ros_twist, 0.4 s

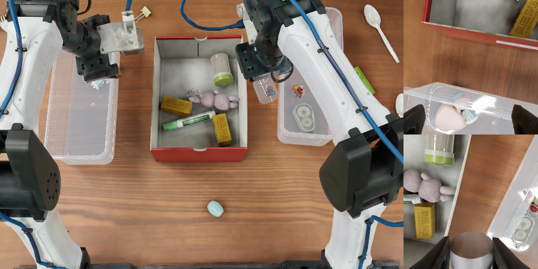R 393 -112 166, 10 1 -99, 26 -97 1, 33. L 433 183 160, 21 -32 -92, -97 -17 -16, 71. Camera 26 10 906, 31 0 -95, -1 -100 0

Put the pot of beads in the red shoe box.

right_twist: {linear: {x: -0.052, y: 0.135, z: -0.009}, angular: {x: 0.05, y: 0.02, z: -0.09}}
right_gripper: {position: 0.000}
left_twist: {linear: {x: 0.035, y: 0.066, z: -0.022}, angular: {x: -0.15, y: 0.01, z: -0.07}}
left_gripper: {position: 0.072}
